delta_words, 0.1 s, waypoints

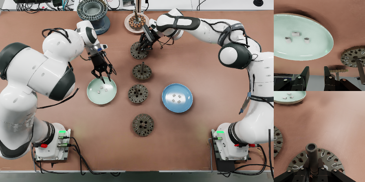R 21 987 681, -67 70 -23, -47 -17 87, 18. L -185 939 413, 30 66 -69, 93 -3 38, 33. Camera 1043, 0 94 34, 100 0 0

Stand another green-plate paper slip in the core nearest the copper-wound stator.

R down 2 near 2 tipaway 0 close 18 L left 19 down 21 near 20 tipnear 3 cw 6 tipleft 1 close 1
